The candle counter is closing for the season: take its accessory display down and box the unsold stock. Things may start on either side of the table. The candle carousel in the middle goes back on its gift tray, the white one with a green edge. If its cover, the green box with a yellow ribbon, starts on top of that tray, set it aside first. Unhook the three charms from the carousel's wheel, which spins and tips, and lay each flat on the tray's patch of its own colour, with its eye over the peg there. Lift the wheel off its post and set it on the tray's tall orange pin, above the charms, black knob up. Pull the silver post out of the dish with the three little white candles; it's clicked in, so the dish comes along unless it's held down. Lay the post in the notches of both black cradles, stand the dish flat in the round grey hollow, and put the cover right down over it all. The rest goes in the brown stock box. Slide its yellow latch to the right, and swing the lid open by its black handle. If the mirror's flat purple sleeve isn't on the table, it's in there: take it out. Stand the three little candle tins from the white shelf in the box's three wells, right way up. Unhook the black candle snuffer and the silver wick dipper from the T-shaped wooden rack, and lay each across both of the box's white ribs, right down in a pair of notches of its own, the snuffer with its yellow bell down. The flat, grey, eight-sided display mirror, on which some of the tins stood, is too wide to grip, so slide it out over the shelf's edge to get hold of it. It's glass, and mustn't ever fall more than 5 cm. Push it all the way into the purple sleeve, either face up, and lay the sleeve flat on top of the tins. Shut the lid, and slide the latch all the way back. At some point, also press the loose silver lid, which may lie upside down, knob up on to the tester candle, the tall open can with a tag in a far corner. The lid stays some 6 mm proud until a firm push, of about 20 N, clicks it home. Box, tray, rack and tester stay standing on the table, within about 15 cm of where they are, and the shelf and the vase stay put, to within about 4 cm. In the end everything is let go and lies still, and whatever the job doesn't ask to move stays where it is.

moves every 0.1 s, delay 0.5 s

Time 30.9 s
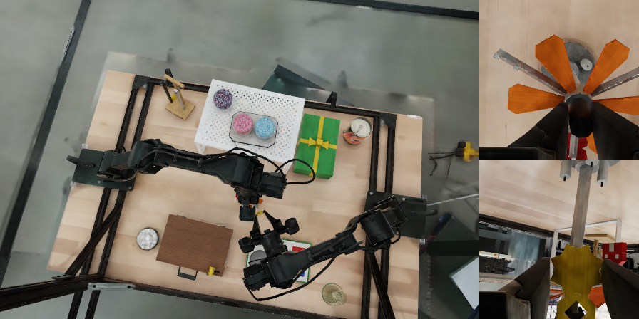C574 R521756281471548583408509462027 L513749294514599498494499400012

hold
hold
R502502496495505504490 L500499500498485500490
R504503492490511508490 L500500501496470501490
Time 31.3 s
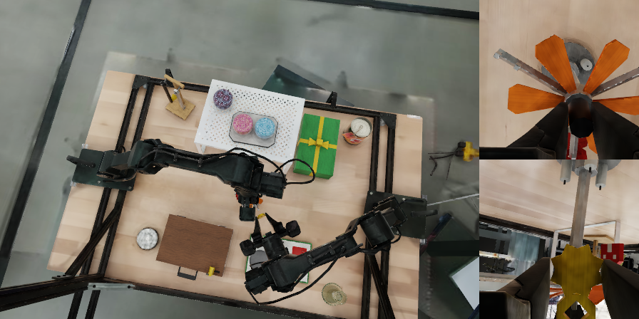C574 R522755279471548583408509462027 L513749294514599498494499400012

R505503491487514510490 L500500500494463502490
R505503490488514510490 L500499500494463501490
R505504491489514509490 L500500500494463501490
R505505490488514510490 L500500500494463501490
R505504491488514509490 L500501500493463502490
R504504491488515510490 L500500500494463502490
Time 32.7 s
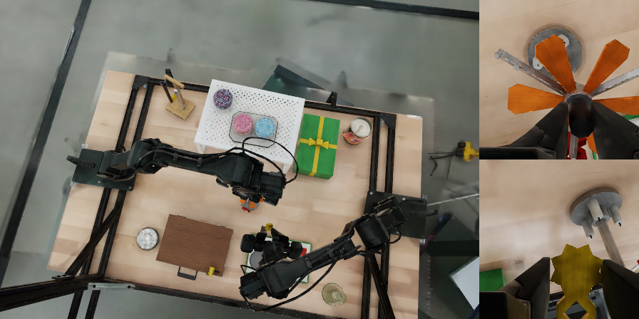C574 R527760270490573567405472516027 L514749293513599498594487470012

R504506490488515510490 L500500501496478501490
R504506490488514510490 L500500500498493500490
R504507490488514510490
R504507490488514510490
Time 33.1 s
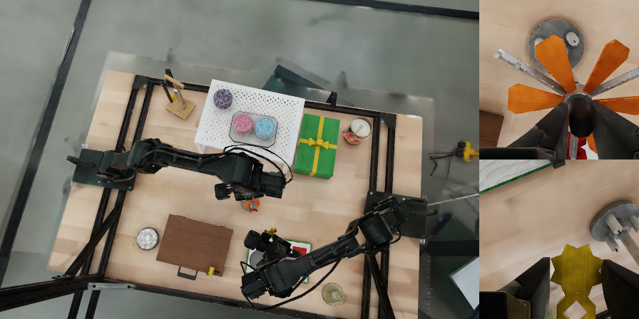C574 R529762265492583556417464541027 L514749293512599497595489528012

R504506491489514510490
R504506491489514510490
R504508491488514509490
R504508490488514509490
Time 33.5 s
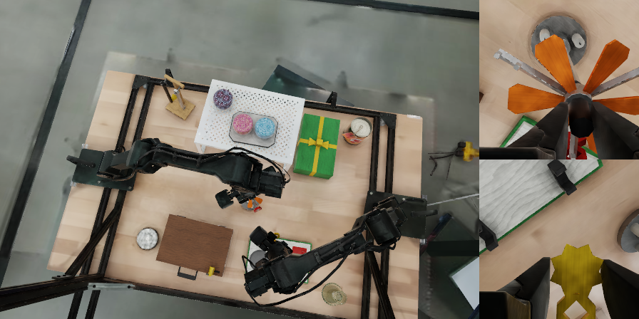C574 R531764262491589545430462561027 L514749294512599497588491546012

R504508490488514510490
R504507490488515510490
R503507490488514510490
R504508490488514510490
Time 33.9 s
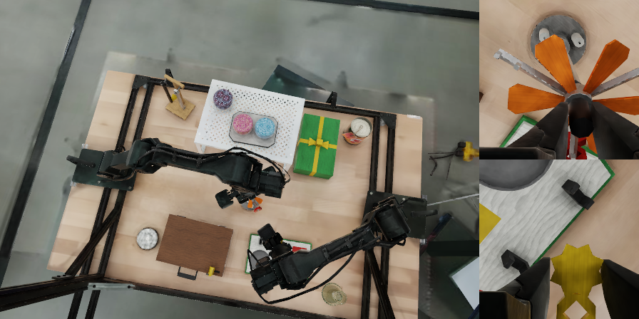C574 R533767258485594531452465581027 L514749294512599496588491546012

R503508490488514510490
R504509490488514509490
R503508491490513509490
R503507493491511508490
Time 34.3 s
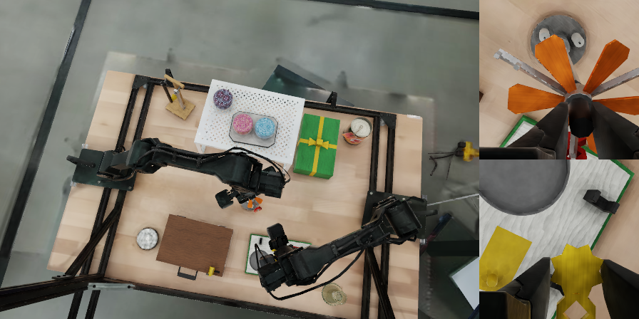C574 R535771254478595520474475593027 L514749293512599496588491546012

R503505495493509506490
R501502496496505503490
R501503497497504502490
R501503497496504503490
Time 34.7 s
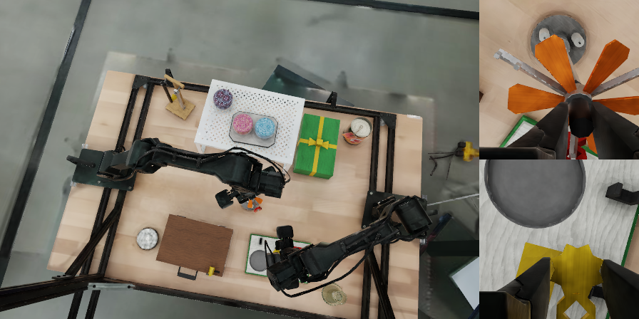C574 R536774250469595511493486599027 L514749293512599496588491546012

R502504497495505504490
R501503497496505504490
R501503496496505504490
R501501497497504503490
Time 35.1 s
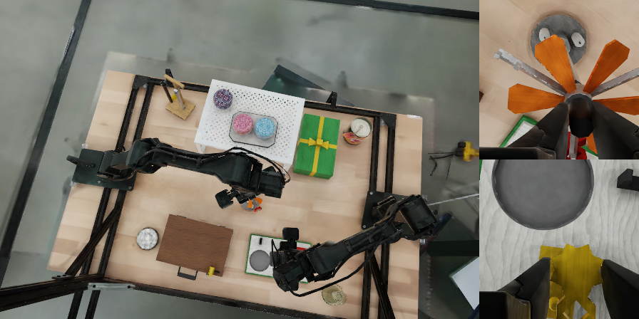C574 R537776248464593507505494600027 L514749293512599496588491546012

hold
hold
hold
hold
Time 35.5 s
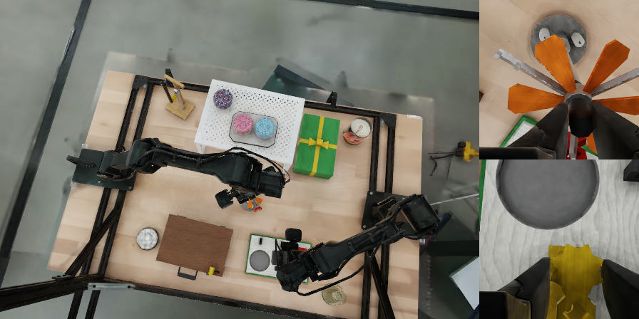C574 R538777247460591504511500599027 L514749293512599496588491546012

hold
hold
R500504500
R499507501
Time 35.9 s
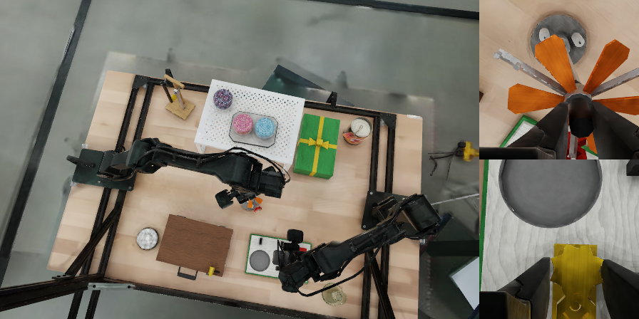C574 R538777247458591504515503599027 L514749293512599496588491546012

R499506501
R500505501
R500505500
R500505500
R500505500
R500505501
R500504501
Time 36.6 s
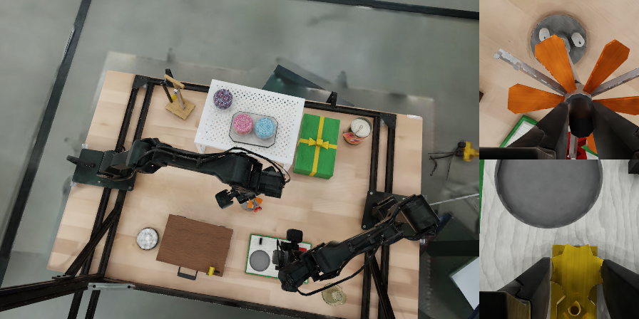C574 R538779247458591504515503599027 L514749293512599496588491546012

R500502500500500500514
R500501500500500500511
R500501500500500499507
hold
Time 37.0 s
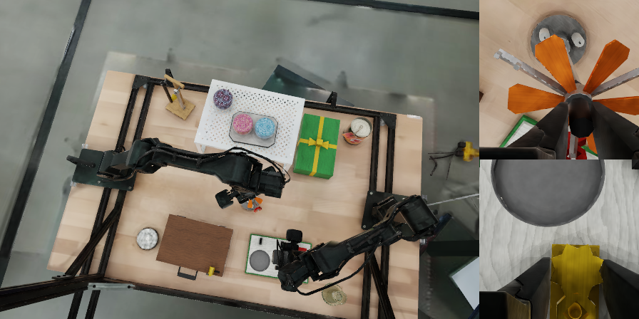C574 R538781247458591504514503599027 L514749293512599496588491546012

hold
hold
hold
hold
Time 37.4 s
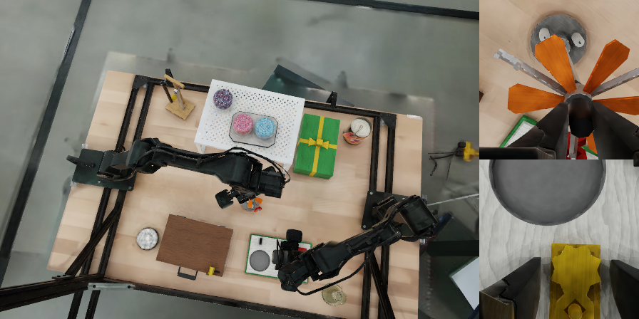C574 R538781247458591504514503599037 L514749293512599496588491546012

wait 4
R499486502502498499506
R500472505505495497506
R498474507509491494500
R497486509512489492500
R496492509512487491500
R497492510512487491500
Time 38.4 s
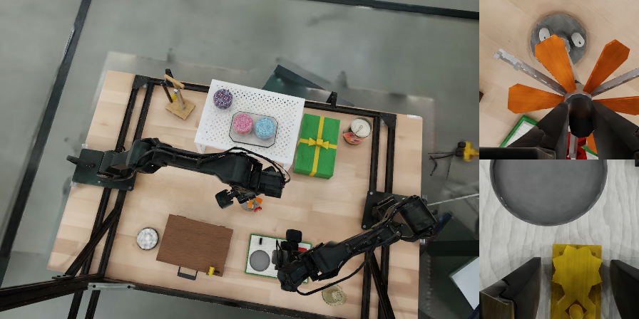C574 R537781247458591504514503599037 L514749293512599496588491546012

R497492510512487491500
R497492509513487491500
R497492509513487491500
R497493509513487491500
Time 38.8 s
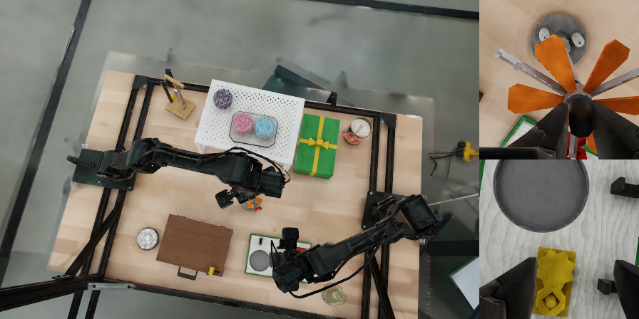C574 R536773249466593510501490599042 L514749293512599496588491546012

R497493510512488491500
R497492509512488491500
R496492508512487491500
R496493509513487491500
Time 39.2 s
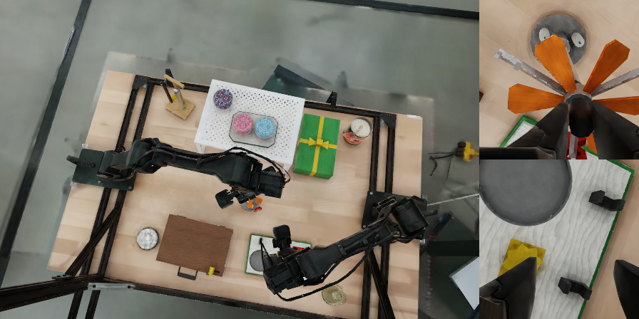C574 R535769253475594522478472593042 L514749293512599496588491546012

R496494509513487492500
R496494509512487492500
R496494509512487491500
R496493509513487491500
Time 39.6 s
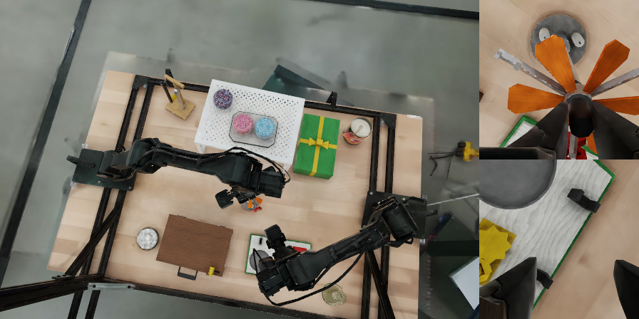C574 R533766256482593532460463584042 L514749293512599496588491546012

R497493509513487491500
R497494509512487491500
R496494509512488491500
R495495509513488491500
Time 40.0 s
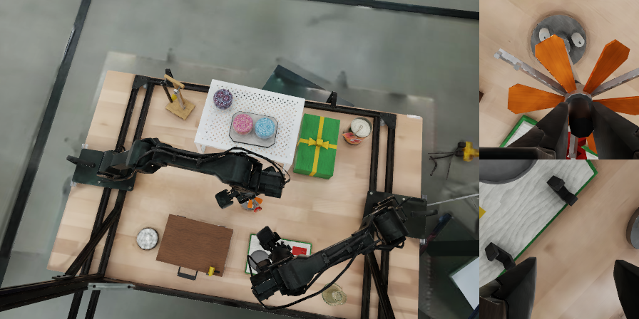C574 R531763260485588546439455565042 L514749293512599496588491546012

R495494509513487491500
R496494509512487491500
R496495509512487491500
R495494509512487492500
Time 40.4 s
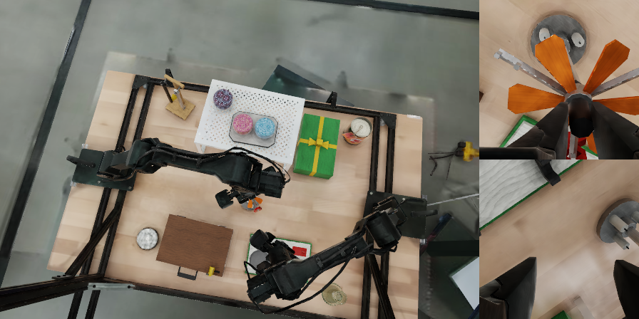C574 R529761264486581557423454545042 L514749293512599496588491546012

R496495509513487491500
R496496509513487491500
R496496508513487491500
R495496508512487491500
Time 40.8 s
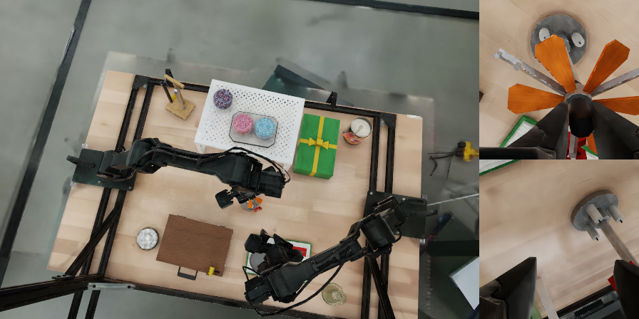C574 R528759267484573567413458525042 L514749293512599496588491546012

R495496508512487491500
R495497508512487491500
R497497505508493495500
R498498505507494496500
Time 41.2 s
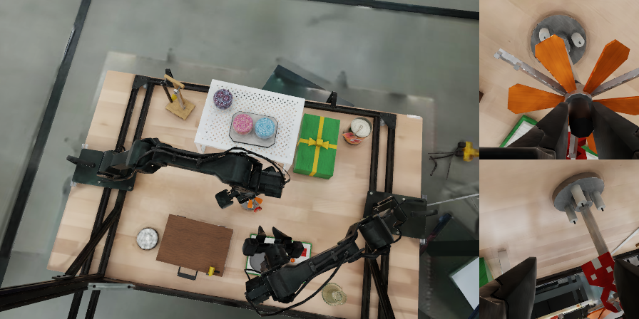C574 R526757271480563575406467502042 L514749293512599496588491546012

R498498505507493495500
R497498506508492494500
R498498503504495497500
R499499503504495497500
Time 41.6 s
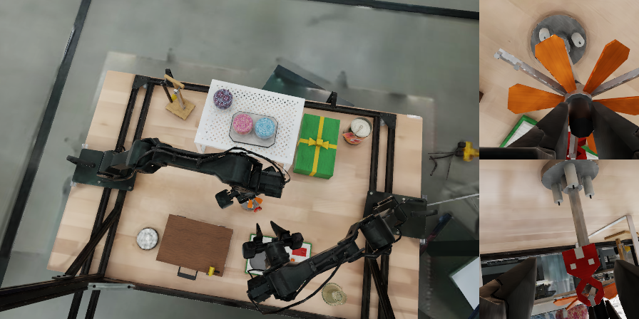C574 R523756274472552580404481479042 L514749293512599496588491546012

R498498503505494497500
R497498504507493495500
R498498504507494496500
R499498502504497498500
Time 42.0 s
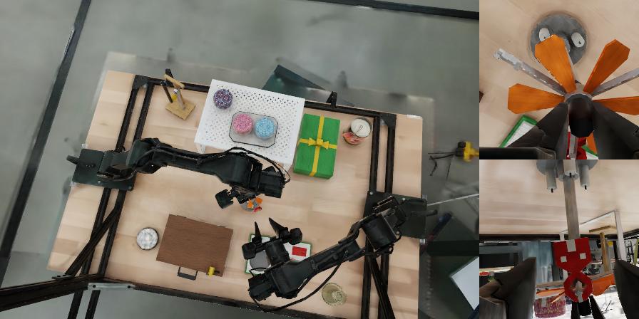C574 R523755276468547582405489469042 L514749293512599496588491546012

hold
hold
hold
hold
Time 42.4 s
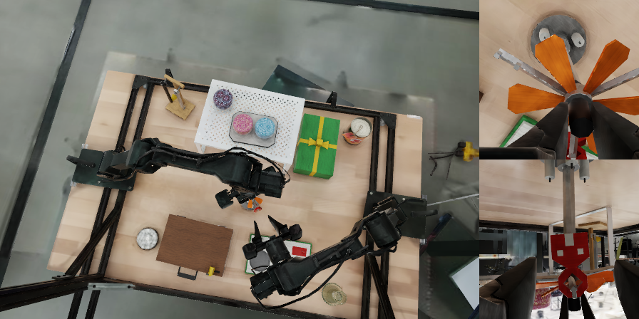C574 R522755277464544582408496462042 L514749293512599496588491546012

hold
R498503506497500496500
R496506512495500493500
R495508515495501493500
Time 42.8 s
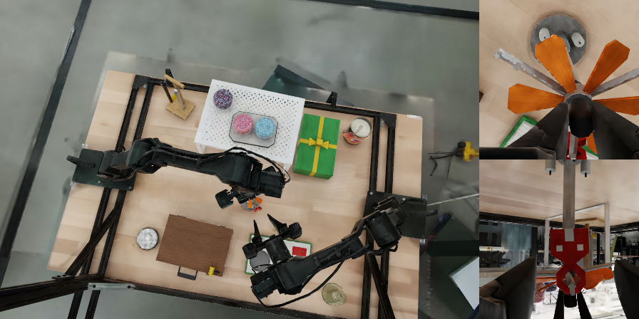C574 R522754277463542583408498460042 L514749293512599496588491546012

R495506513496501495500
R496506509498500497500
R496505507
R498503504500500500476
R500500502500500500476
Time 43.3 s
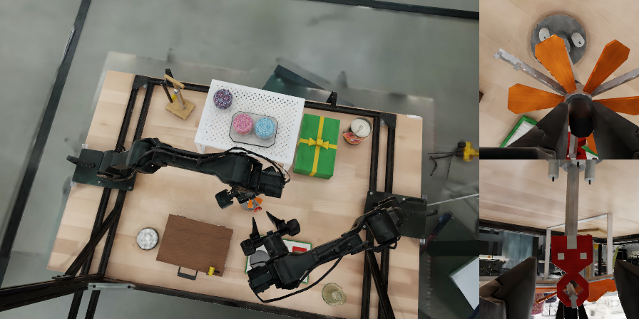C574 R521756281467549581408503461042 L514749293512599496588491546012

R500500500500500500485
R500500499500500500493
R500500499500500500493
R500500500500500500493
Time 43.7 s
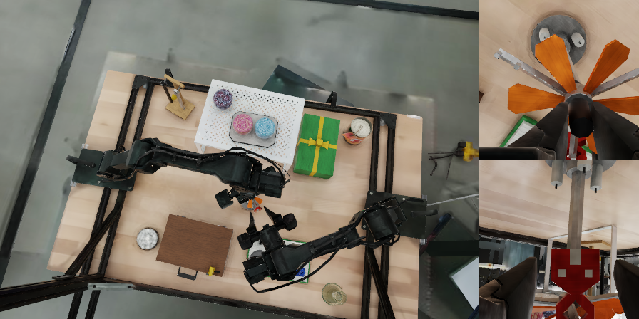C574 R519758284468551580408504461037 L514749293512599496588491546012

R499498500
R500496500
R500495500
R500495500
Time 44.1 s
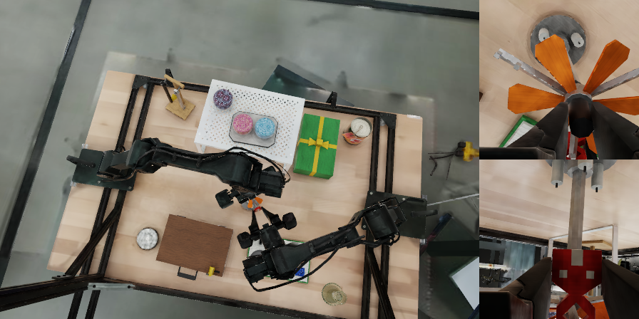C574 R519758284468551580408504461026 L514749294512599496588491546012

R499497500
hold
R502500496
R503499492
R504500492
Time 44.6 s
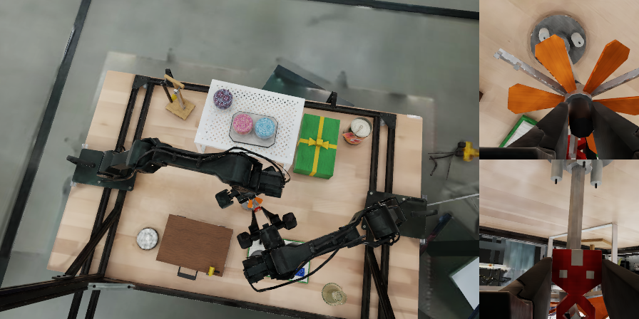C574 R519757284468551580408504461026 L514749294512599496588491546012

R502500495
R501500497
R501499497
R502500495
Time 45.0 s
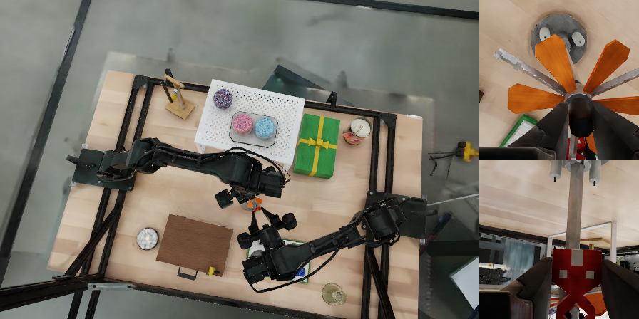C574 R519756283468551580408504461026 L514749293512599496588491546012

R502500494
R502500495
R502499497
R501500498
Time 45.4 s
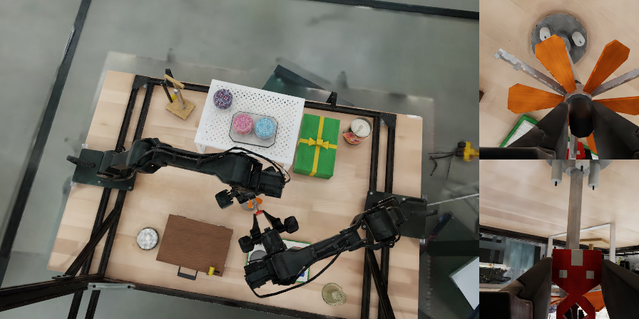C574 R520756281468551580408504461026 L514749293512599496588491546012

hold
hold
hold
hold
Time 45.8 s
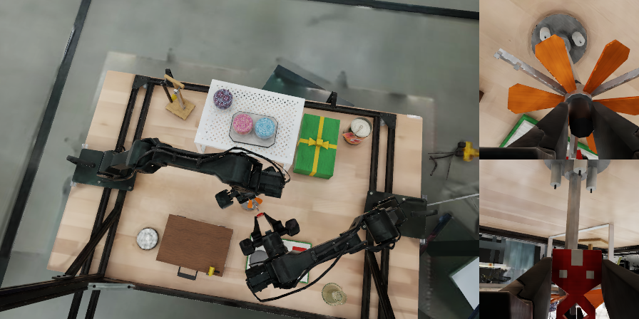C574 R521756279468551580408504461026 L514749293512599496588491546012

hold
R504501497495506503490 L500500501500499500520
R508503493490511507490 L500500501500499500520
R510503492488514509490 L500501500500500500516
R510504492488514509490
R510504492488514509490
R510503493488514509490
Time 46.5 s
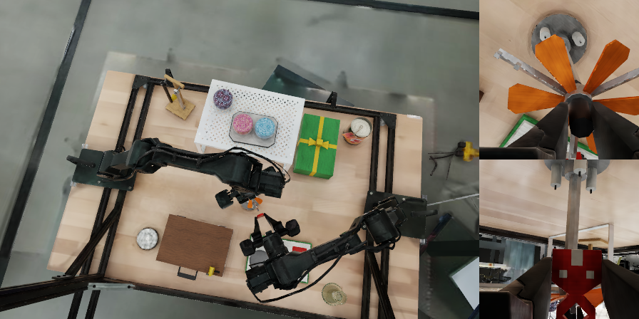C574 R521756279469552580407502463025 L514749293512599496588491546014

R509504492489514509490 L498490500500501497540
R509504493489514509490 L496479501500502493540
R509503492488514510490 L492479503504508492537
R509504492488514509490 L488485504508514493517
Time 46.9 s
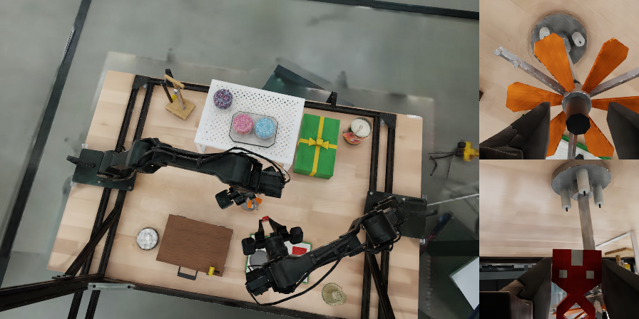C574 R526758276478562576402485484025 L514749293512599496588491546030

R509505492488514509490 L487489504510516493507
R509506492489514509490 L487490504510516493500
R510506492489514509490 L487491504510516493500
R509505492488514509490 L487492504511516494500
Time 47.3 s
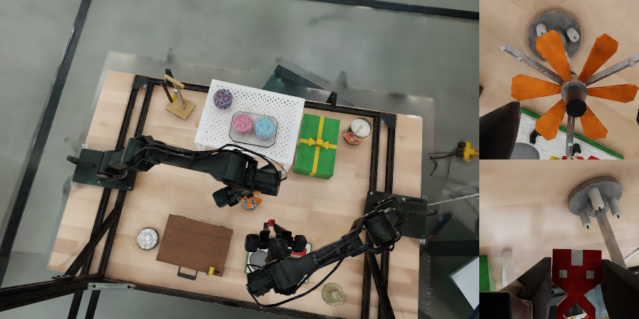C574 R530759272484571569404472506025 L513743294520598497589484543073

R509506492488514509490 L489493503511516493500
R508506492488514509490 L489494502510516493500
R509507492489514509490 L490496502510517494500
R509506492489514509490 L492497503510516494500
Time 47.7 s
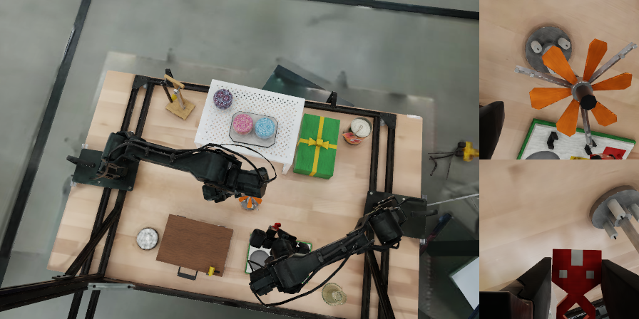C574 R533761270488578561411465527025 L508739295527596504594472521080

R509507492489514509490 L493500503510516493500
R509506492488514509490 L493501502510516493500
R509507492488514509490 L494503502510516493500
R508507492488514509490 L494504502510516494500
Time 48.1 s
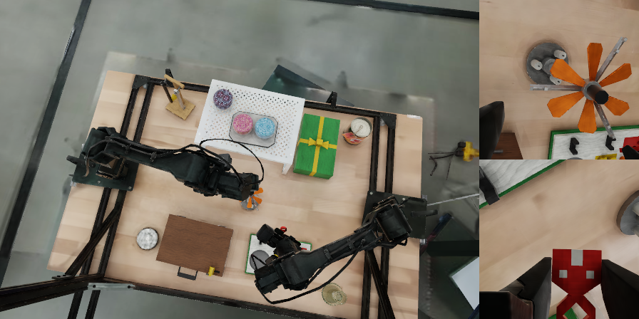C574 R537763267489586550423461550025 L503737296538592510593463495080

R509508492488514509490 L495505502510516494500
R508508492488514509490 L495506501511517494500
R509509492489514509490 L496507501511516493500
R508508491489514509490 L497508501510516493500
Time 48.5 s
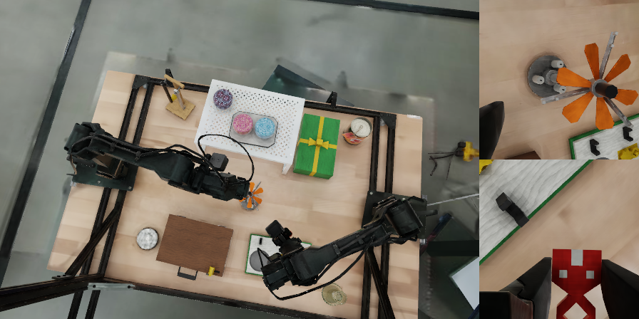C574 R541766263486592537443462573025 L500737297549586512584457466080

R508508491488514509490 L498510502510516493500
R508509492488513509490 L498510501510516493500
R509509492489514509490 L498512501510516493500
R509509492489514509490 L499513500510516493500
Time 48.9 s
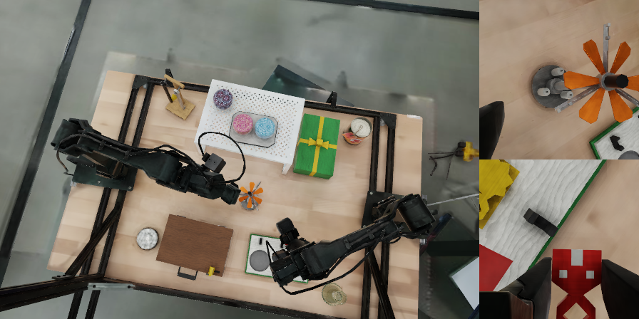C574 R545769260481595525463469588025 L498739298559580511569457442080

R509509492488514509490 L500515500510516494500
R508510492488514509490 L501516500510516494500
R508510492488514509490 L501518500510516493500
R508509492489514509490 L501519499510516493500
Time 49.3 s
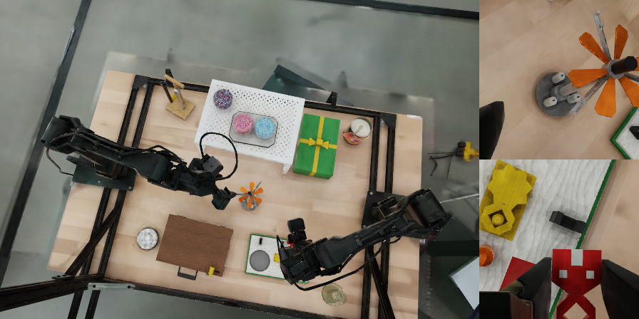C574 R548772257474595516482479596025 L497743299567573508552460425080

R505505495493508505490 L503521499510516494500
R501501498497503502490 L504522499510517493500
L505525499510517493500
L505527499510516493500
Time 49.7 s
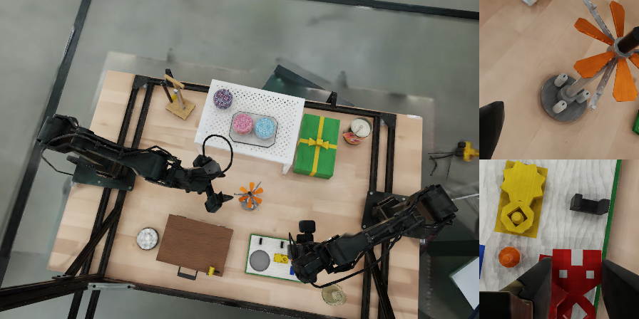C574 R551776254464593507504494600025 L497749299575567501530468410080

L505525498510515494500
L504522499508513495500
L504517499506510496500
L503509499503505498500
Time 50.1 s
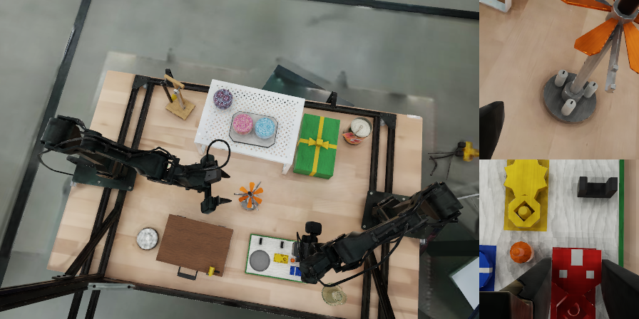C574 R553778253459591504514503599025 L498759299580559490502480402080

L502508499503504498500
L502509499503505498500
L501509500504505498500
L501507500503504498500
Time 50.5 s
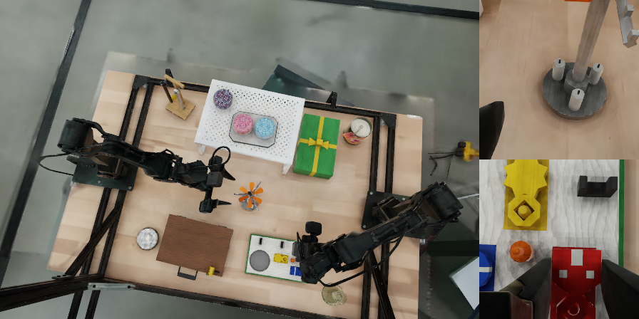C574 R553778253459591503514503599025 L500768299582555481483492402080

L501506500502503499500
L501505500502503499500
L501504500502503499500
L501505499502503499500
